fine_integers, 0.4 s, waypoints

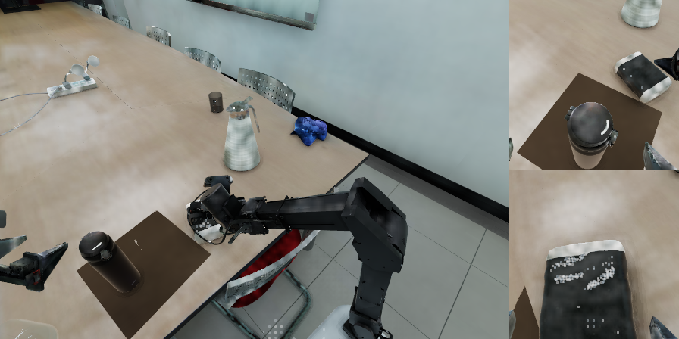R 470 -180 117, 79 -9 -60, -30 -92 -26, 87. L 448 166 311, 57 -65 -51, -75 -67 2, 86. Camera 43 -5 696, 57 -45 -69, -62 -78 0
47009,-18041,11682,-26620,5973,-13534,8708,44827,16561,31062,22147,-9794,12445,8616

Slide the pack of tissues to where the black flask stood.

47489,-17722,12854,-25869,6161,-13844,8720,44885,16559,30980,22140,-9787,12451,8720
